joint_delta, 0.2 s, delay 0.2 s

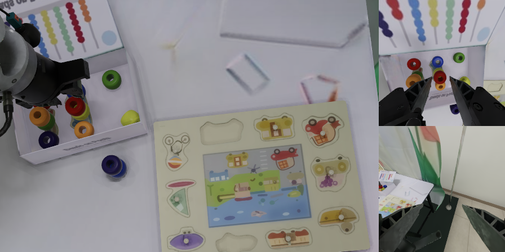R joints 11 34 -11 -120 66 33 31, 354 -396 328, 75 31 -58, 38 -92 0, 78. L joints -9 -39 50 -82 -150 38 24, 418 296 62, 4 -14 -99, 20 -97 15, 36. Camera 154 6 858, 27 13 -95, 4 -99 -12

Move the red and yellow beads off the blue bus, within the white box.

L552474498541518480462501
